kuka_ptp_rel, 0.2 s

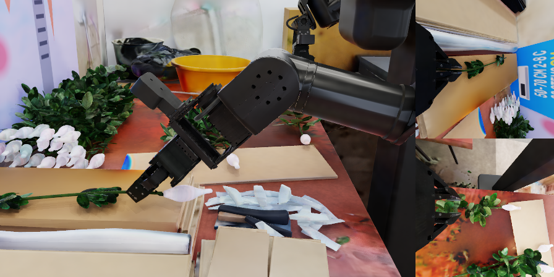R joints 91 -41 -46 -134 17 -4 59, 77 -391 117, 1 26 -97, 100 -3 0, 30. L joints 11 38 7 -114 38 58 -3, 466 358 115, 69 -14 -71, -20 -98 0, 7. Camera 319 1005 452, 4 -94 -34, -100 -4 0

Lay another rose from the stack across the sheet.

R: GRIP(31.5)
L: PTP_REL {A1 -0.03, A2 0.04, A3 0.15, A4 -0.19, A5 0.09, A6 0.12, A7 0.03}
L: GRIP(4.4)
